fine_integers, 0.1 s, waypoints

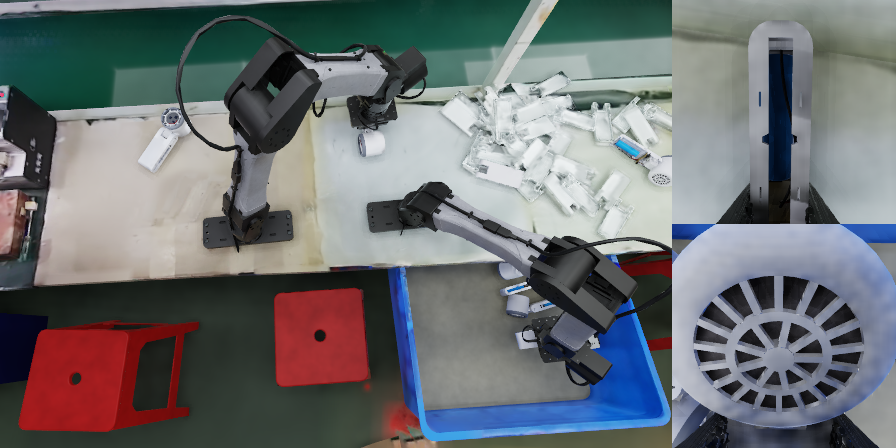R -305 -532 -181, 2 -41 -91, -100 -5 0, 41. L 234 -110 38, 25 4 -97, 11 -99 -1, 20. Camera -247 12 859, 27 -3 -96, -10 -100 0
-30538,-53169,-18065,20410,-19426,4400,4085,23409,-10970,3756,-30888,-1637,-3922,2007

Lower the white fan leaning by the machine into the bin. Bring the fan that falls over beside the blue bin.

-30540,-54443,-19548,20560,-19136,4797,0,23388,-10963,3798,-30876,-1667,-4023,0
